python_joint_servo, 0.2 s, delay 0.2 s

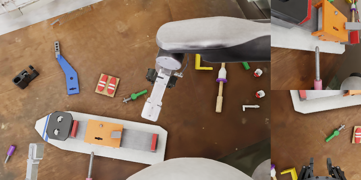R joints 117 47 -128 -111 17 10 63, 358 -176 152, 1 5 -100, 71 71 4, 31. L joints -75 81 121 -118 -94 35 -20, 182 160 58, -12 -71 -70, -38 -62 69, 18. Camera 154 5 979, 25 -12 -96, -44 -90 0
right.servo_j([2.045, 0.826, -2.242, -1.942, 0.300, 0.180, 1.101])
right.gripper.move(0.031)
left.servo_j([-1.316, 1.420, 2.103, -2.067, -1.633, 0.612, -0.350])
left.gripper.move(0.018)

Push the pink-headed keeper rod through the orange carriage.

right.gripper.move(0.032)
left.servo_j([-1.307, 1.356, 2.096, -2.070, -1.649, 0.620, -0.331])
left.gripper.move(0.000)
